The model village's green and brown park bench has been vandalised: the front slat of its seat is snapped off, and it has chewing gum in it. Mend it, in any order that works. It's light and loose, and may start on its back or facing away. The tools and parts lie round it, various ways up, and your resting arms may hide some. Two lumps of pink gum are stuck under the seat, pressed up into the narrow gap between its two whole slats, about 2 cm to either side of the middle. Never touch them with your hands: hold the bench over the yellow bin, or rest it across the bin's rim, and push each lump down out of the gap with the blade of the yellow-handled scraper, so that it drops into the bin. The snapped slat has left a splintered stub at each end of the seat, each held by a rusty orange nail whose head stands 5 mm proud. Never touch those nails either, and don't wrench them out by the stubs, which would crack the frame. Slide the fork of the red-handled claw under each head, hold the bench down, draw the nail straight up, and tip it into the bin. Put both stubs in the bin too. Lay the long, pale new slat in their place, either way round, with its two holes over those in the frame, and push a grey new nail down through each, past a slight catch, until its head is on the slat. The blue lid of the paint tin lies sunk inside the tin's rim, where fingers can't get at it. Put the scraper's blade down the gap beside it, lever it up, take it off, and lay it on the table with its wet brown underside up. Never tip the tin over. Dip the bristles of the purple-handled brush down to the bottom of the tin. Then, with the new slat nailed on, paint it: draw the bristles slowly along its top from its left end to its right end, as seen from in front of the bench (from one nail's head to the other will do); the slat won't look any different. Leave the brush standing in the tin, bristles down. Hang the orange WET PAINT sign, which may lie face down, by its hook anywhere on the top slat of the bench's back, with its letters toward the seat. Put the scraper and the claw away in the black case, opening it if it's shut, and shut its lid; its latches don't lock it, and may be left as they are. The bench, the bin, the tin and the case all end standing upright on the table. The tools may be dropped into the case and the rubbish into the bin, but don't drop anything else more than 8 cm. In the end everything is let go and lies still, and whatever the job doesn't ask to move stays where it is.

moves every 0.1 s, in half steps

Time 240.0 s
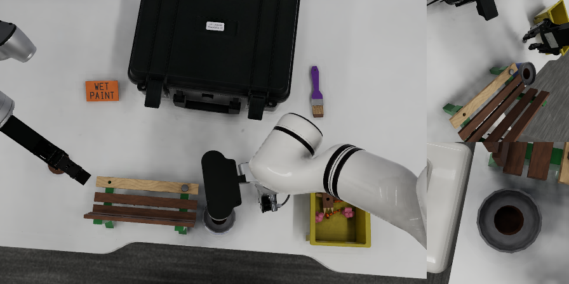C576 R523739285499600499485500599028e559625261 L454694284557572461559431460022e409621267

R507494505e513508494
R506502499
hold
hold
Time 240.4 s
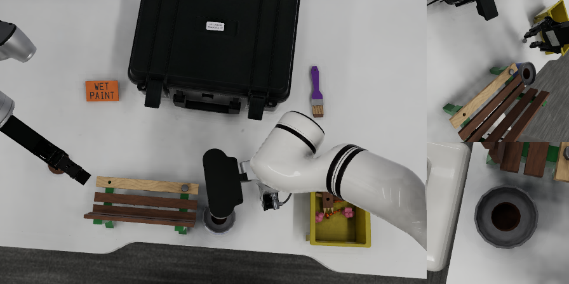C576 R524739286499600500485500599028e560626260 L454694284557572461559431460022e409621267

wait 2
R498500496500502504500e510500499
R491500493497508512500e526500499
R487498493493516525500e546498495
R486492498492524533500e563498491
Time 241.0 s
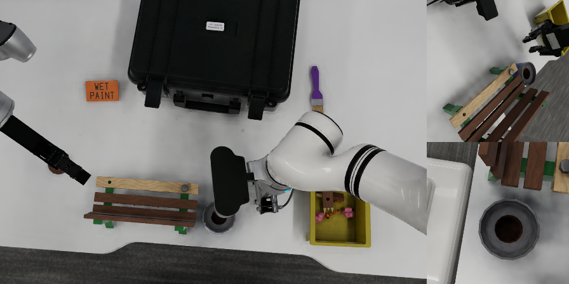C576 R521739284490599497489502599028e564626260 L454694284557572461559431460022e409621267

R489482507494534539500e581496483
R496472521499542542500e592494476
R514464539503548542500e597490467
R538462552506550538500e594488459
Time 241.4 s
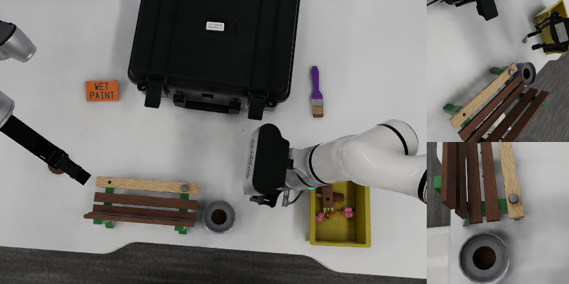C576 R519732288457590505519504598028e583625254 L454694284557572461559431460022e409621267

R561462560507552529500e586486456
R575464558508550521500e576484455
R578470552510544515500e564484457
R571478538507534511500e546486465
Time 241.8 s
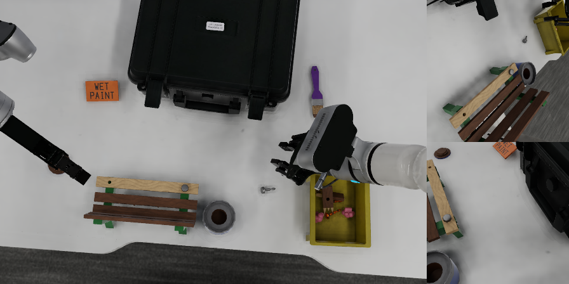C576 R531726299448582525548503588028e597622246 L454694284557572461559431460022e409621267

R549488523503522506500e528490479
R523496508500512502500e511494491
R504498502
hold
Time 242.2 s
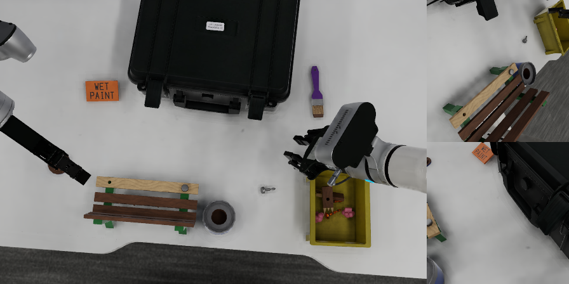C576 R535725301449581530554503584028e600621244 L454694284557572461559431460022e409621267

hold
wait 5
R496498504502502502500e500502500
R490498515505512508500e499510494
R485502528508524513500e496520486
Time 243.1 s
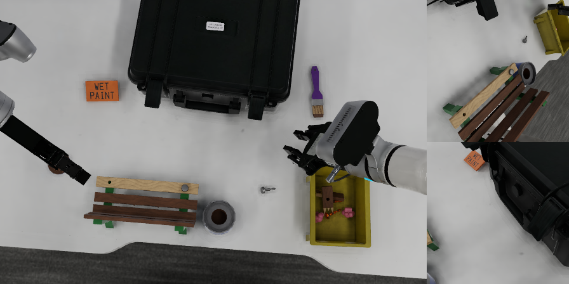C576 R535724304448578535559503581028e600623243 L454694284557572461559431460022e409621267

R485508532510536515500e494532481
R498512534510544515500e493536477
R515518528507548511500e491538473
R534526518505550506500e491534475
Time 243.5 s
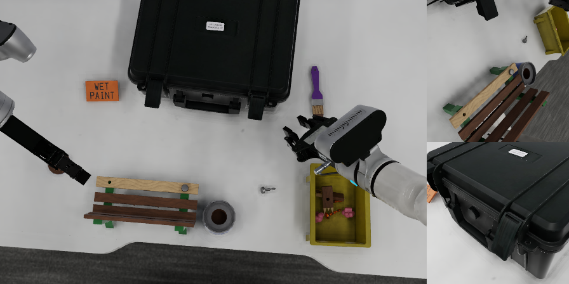C576 R536726311455571554579504562028e599628239 L454694284557572461559431460022e409621267

R543532505502544502500e491532475
R542532493498538502500e492526479
R527520491498522498500e494516487
R508508495498508500500e497506494
